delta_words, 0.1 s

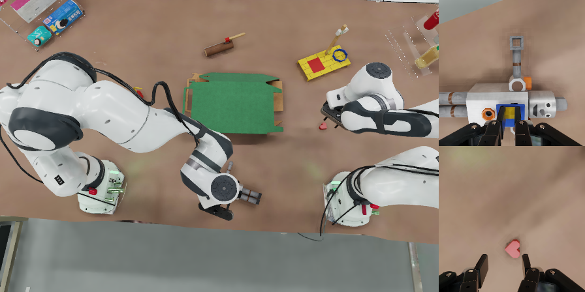R 484 1017 388, 3 100 -7, -76 7 64, 50. L 30 1026 105, 3 99 10, -94 0 33, 15. Camera 1114, 1 96 26, 100 -1 0

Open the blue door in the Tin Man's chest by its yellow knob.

R tipaway 0 open 1 L right 4 up 7 away 7 tipnear 14 tipleft 5 close 15
